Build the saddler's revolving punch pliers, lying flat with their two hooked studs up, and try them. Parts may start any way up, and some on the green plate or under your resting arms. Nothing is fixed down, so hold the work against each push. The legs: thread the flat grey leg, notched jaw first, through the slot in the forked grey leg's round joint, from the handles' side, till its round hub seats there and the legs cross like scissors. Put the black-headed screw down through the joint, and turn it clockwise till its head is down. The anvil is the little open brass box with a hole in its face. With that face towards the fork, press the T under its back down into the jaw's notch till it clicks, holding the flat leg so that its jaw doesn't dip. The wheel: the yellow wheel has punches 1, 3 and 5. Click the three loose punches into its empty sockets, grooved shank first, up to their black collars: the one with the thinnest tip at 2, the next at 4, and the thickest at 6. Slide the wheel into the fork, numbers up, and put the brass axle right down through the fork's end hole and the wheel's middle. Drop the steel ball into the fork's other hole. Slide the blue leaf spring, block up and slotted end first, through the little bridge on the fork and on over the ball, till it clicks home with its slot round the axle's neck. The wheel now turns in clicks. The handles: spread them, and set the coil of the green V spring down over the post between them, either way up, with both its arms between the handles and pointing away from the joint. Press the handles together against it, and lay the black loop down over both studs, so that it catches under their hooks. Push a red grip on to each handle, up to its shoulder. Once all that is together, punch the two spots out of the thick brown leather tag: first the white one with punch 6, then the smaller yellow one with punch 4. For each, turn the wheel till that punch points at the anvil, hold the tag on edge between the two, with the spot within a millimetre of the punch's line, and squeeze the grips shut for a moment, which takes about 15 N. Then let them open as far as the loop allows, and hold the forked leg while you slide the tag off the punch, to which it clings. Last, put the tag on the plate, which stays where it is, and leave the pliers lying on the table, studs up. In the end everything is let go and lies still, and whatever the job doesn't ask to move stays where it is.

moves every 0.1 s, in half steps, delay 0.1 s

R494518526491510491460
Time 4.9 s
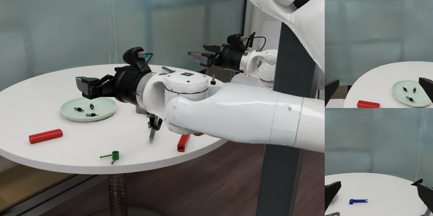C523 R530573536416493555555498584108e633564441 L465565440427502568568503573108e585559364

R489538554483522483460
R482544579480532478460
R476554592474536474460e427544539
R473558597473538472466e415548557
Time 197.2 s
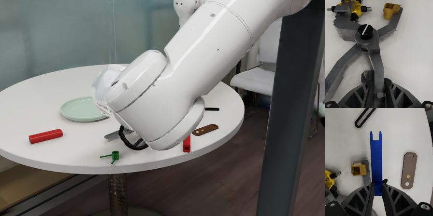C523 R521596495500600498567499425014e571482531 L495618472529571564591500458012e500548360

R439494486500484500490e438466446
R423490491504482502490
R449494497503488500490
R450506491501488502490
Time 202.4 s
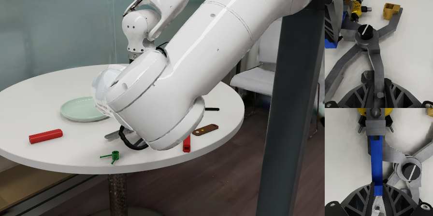C523 R487611490499600498590500456014e544492508 L495618472529571564591500458012e500548360

R503498508
R505498511
R506498515
R502498510
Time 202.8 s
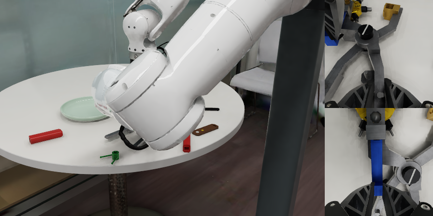C523 R488611492499600498590500456014e544492508 L496618472530571564591500458012e500548360

R500500500
R500500500
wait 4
R501500504
R502500506
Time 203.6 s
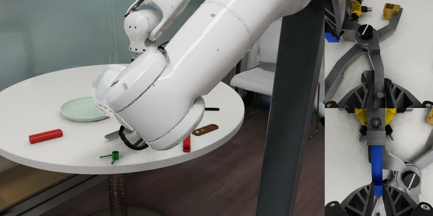C523 R488611493499600498590500456014e545492509 L496618472530571564591500458012e500548360

R505500511
R506500513
R504500509
R504500509
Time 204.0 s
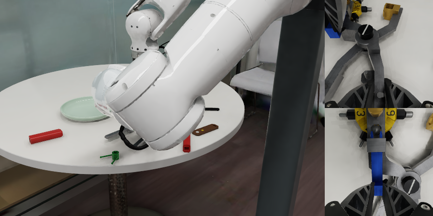C523 R489611495499600498590500456014e545491510 L496618472530571564591500458012e500548360

R505500511
R504500509
R503500508
R505498511
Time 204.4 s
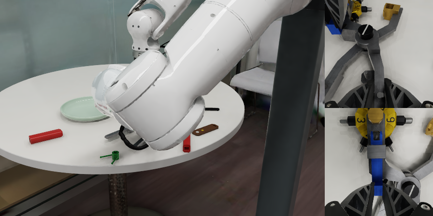C523 R490611496499600498590500456014e546491511 L496618472530571564591500458012e500548360

R504498509
R504500509
R505500514
R506500515
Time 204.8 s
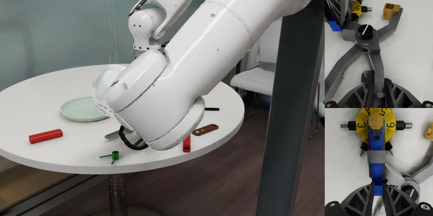C523 R491611498499600498590500456014e547490512 L496618472530571564591500458012e500548360

R505498514
R505500511
R505500511
R502500510
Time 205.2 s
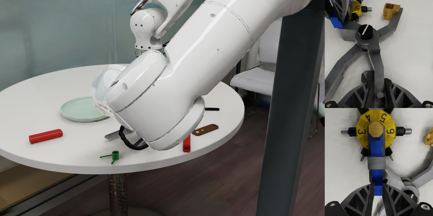C523 R492611499499600497590500456014e547490513 L496618472530571564591500458012e500548360

R504500512
R504500512
R504500512
R504500509
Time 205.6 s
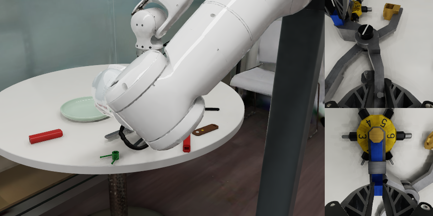C523 R492611501499600498590500456014e548490513 L496618472530571564591500458012e500548360

R502500506
R501500504
R501500504
R501500504
R501500504
R501500504
R501500504
R501500504
R502500503
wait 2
R500500500
R499500498
R499500498500500500514
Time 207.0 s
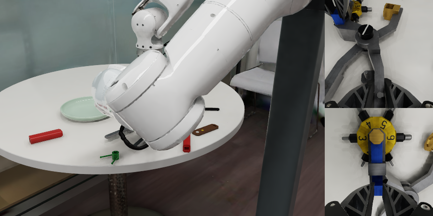C523 R492611501499600498590500456014e548490513 L496618472530571564591500458012e500548360

R499500498500500500509
R499500498500502500506
R498498497
R497498495
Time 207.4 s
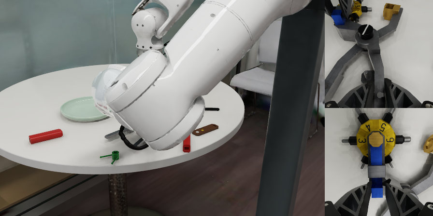C523 R493611502500600499590500455023e548490513 L496618472530571564591500458012e500548360

R497498495
R497488495 L500500500500500500514
R497480495 L500500500500500500509
R497466495 L495492493500500500507
R499458496 L495484486
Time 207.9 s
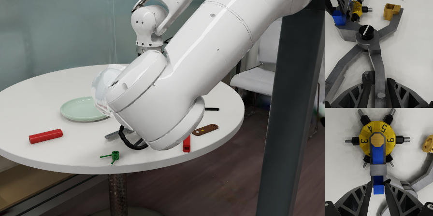C523 R493608502499600499589500455023e549488513 L495618472529571564591500458021e500547359

R497472495 L492474479
R498490494 L491470472
R532490504494492499540 L483478465494516509512
R561480518491484501540 L481488462487530519512
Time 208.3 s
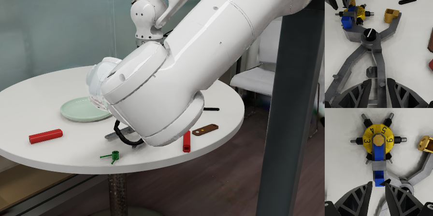C523 R494603502499600497590500457036e553483516 L493612467531573561589501454025e498543357

R594480537488478504540 L469490458481540528507
R611484540485474503524 L464488452477548533500
R623494543484474501511 L460486450476552536500
R620502543485474503500 L460486450476552536500
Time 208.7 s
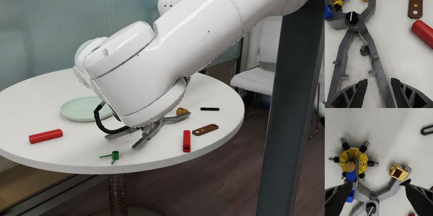C523 R518600512498599487597499477078e569476527 L485610456528589535564510424032e492536359

R620516543485476503500 L462486449476552536500
R619526541482476503500e584508547 L463484450478552535500
R599536533484480501500e564522539 L463484450475552534500
R574542526488484501500 L462486449475552534500
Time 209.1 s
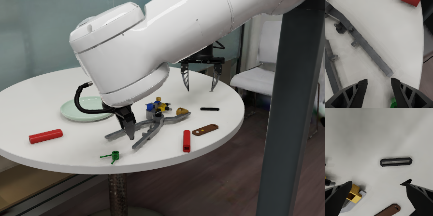C523 R537605520499597477600500493078e581475534 L478607446515598514533508406032e488532362

R538528510494492502500 L469488458479546529500
R512510504 L475490464483536524500
R498500497 L489494481492520513500e493480497
R498500497 L500498493498506504500e494484499
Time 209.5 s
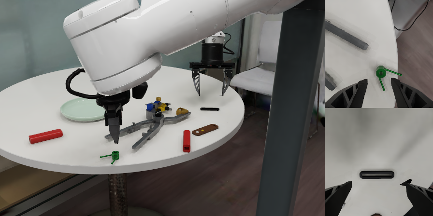C523 R542609522499597475600500496078e585478536 L472605439500600501507501400032e486529362

R498500497
R498500497
R498500497
R498500497
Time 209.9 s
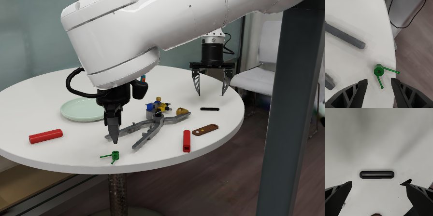C523 R542609521499597475600500496078e584479536 L473605439500600500507500400032e486528362

R498500497
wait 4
R500522493 L497524500
R500544486499498498500 L494546502
R504548488 L499552498
R500540493 L503544498
R499528496 L503534498
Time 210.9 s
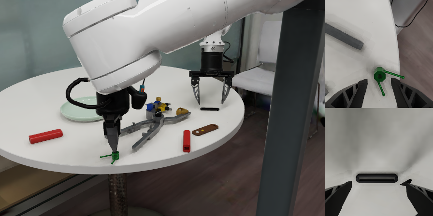C523 R542617518500596474600499497078e580484537 L472614439500600501507501400032e486529364

R500520497 L503526498e494494509
R498510501 L502514499e493490507
R500504503 L499504498
R498500504503500500460 L497500500500500500468
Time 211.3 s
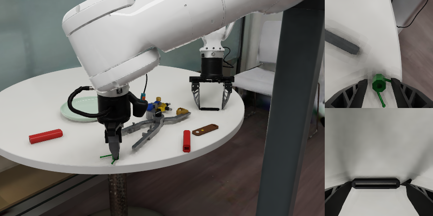C523 R542619518500596473600499497078e579486537 L472616439500600500506500400032e486529364

R498500504503500500460 L498500501500500500468
R498500501500500500460 L500500500500498500481
R500500500500500500460 L500502500500498500484
R500500503500500500460 L500502500500500500484
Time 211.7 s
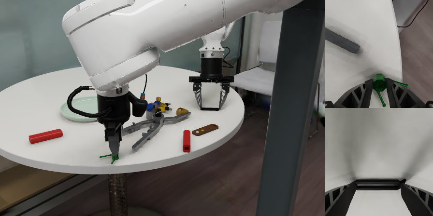C523 R542619518500597474600500497064e579486537 L472616439500600501507501400017e486529364

R500500503500500500460 L500502500500500500484
R500488503 L500488500
R500476503 L502476499
R485466496500514500490 L513458525500506500490
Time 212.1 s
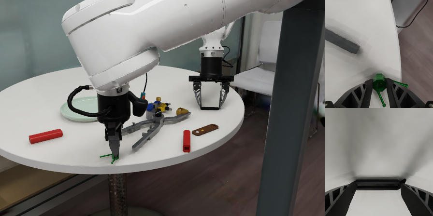C523 R542617518499597474600500497064e580484537 L472614439500600500507500400017e485529366

R472464491500530500490 L525450551500510500490
R455454485500542500490 L547454592502516499490
R447446481500550500490 L562462613502520499490e471500598
R450450481501544502490 L571482626502522499490e476500619
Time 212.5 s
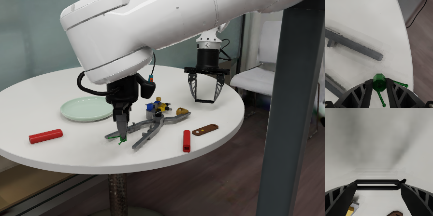C523 R534609515493597476594499467064e582480537 L480606454500600500498500400017e483529376

R460458484501536502490 L567500624501524502490
R479476490500520500490 L560518604500520500490
R491490497 L551524587500516500490
L526516548500508500490e502492555
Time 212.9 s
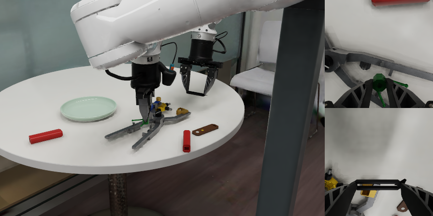C523 R529604513489597477588499453064e584478536 L491608474500600500485500401017e481530395

L513506518e496484522
L496500501
hold
hold
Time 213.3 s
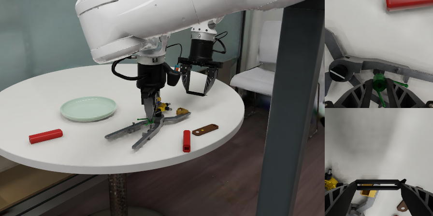C523 R529604513489597477588499453064e584478536 L493609476500600500484500401017e481530400

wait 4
L500506500
L500510500500504500490
L502510499
L502506499e491472509
L502504499e491472509
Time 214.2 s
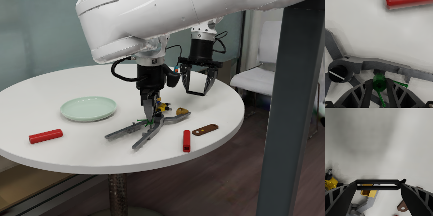C523 R529604513489597477588499453064e584478536 L494610477501600501482501402017e481529400

L493498497
L499504498
L499508498
L499510498
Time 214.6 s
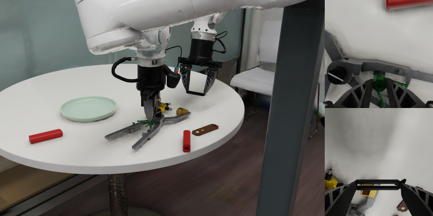C523 R529603513489597477588499453064e584478536 L493610477500600501482501402017e480526401

L502512499e496484508
L502514499e495480511
L499512498
L499512498
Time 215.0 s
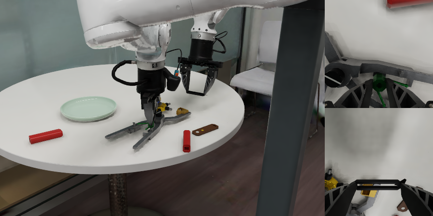C523 R529603513489597477588499453064e584478536 L493613477500600500482500402017e479524402

L499512498
L499512498
L499510498e497488507
L502508499e497484509
